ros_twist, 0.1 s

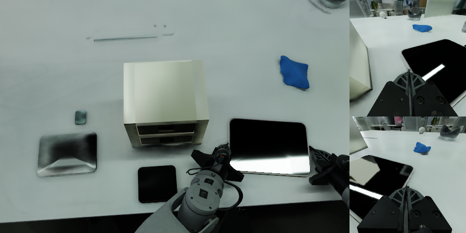R 447 -421 8, 80 25 -54, 30 -96 0, 0. L 473 -171 8, 73 -43 -53, -51 -86 0, 0. Camera 216 10 879, 38 -4 -93, -5 -100 2

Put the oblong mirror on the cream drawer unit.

right_twist: {linear: {x: 0.001, y: 0.015, z: 0.000}, angular: {x: 0.02, y: -0.02, z: 0.01}}
right_gripper: {position: 0.000}
left_twist: {linear: {x: -0.013, y: -0.018, z: 0.010}, angular: {x: -0.05, y: 0.01, z: -0.03}}
left_gripper: {position: 0.000}
